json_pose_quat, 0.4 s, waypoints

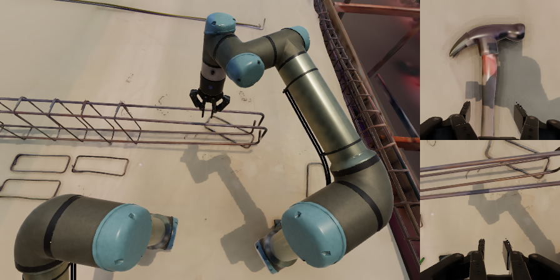R 349 43 433, -12 10 -99, -12 -99 -8, 28. L -453 275 60, 0 0 -100, 53 84 0, 63. Camera -108 21 1030, 50 1 -86, 4 -100 1
{"right": {"position": [0.349, 0.043, 0.433], "rotation": [0.045, -0.995, 0.059, 0.063], "gripper": 0.028}, "left": {"position": [-0.453, 0.275, 0.060], "rotation": [0.002, -0.278, -0.960, 0.000], "gripper": 0.063}}

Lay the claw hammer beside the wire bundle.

{"right": {"position": [0.348, 0.043, 0.433]}, "left": {"position": [-0.455, 0.273, 0.056], "rotation": [0.001, -0.276, -0.961, 0.000], "gripper": 0.062}}
